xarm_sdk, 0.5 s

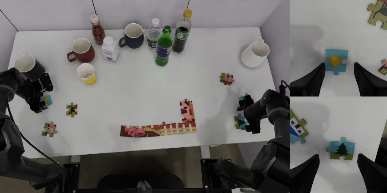R 199 -418 35, 1 -1 -100, -100 -6 -1, 72. L 291 404 26, 1 -2 -100, -91 -42 0, 55. Camera -3 -2 848, 35 -3 -94, -2 -100 2
right.set_servo_cartesian([199.3, -417.5, 35.3, -179.7, -0.6, -86.8])
right.set_gripper_position(614)
left.set_servo_cartesian([290.7, 403.9, 26.0, -180.0, -1.4, -65.2])
left.set_gripper_position(468)

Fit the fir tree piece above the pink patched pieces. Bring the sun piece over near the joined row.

right.set_servo_cartesian([198.4, -422.5, 26.7, -179.5, -0.1, -91.0])
right.set_gripper_position(618)
left.set_servo_cartesian([292.0, 403.7, 26.8, -179.8, -1.5, -65.2])
left.set_gripper_position(475)
